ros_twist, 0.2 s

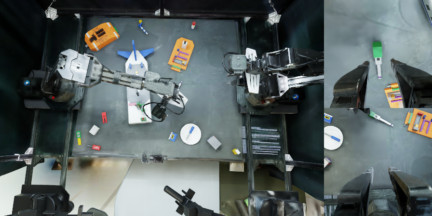R -4 -263 256, 0 48 -88, 100 0 0, 24. L -25 -58 62, 11 -6 -99, 51 86 0, 34. Camera -248 -16 963, 18 0 -98, 3 -100 0

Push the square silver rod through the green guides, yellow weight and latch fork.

right_twist: {linear: {x: 0.000, y: 0.000, z: 0.000}, angular: {x: 0.00, y: 0.00, z: 0.00}}
right_gripper: {position: 0.024}
left_twist: {linear: {x: -0.001, y: -0.002, z: -0.039}, angular: {x: 0.00, y: -0.03, z: 0.08}}
left_gripper: {position: 0.035}
